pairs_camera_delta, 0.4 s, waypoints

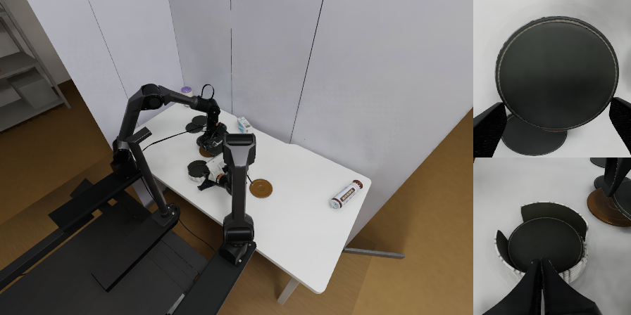R -143 78 1064, -63 -13 77, 70 -53 48, 0. L -123 -70 1184, -8 66 75, -63 55 -55, 97. Camera 890, 0 -67 -74

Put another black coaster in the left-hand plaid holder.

R: rotation rx=+0.0 ry=-0.1 rz=-0.1 | L: position x=-58 y=+0 z=-29 rotation rx=+3.4 ry=+16.0 rz=+19.2 grip=-17
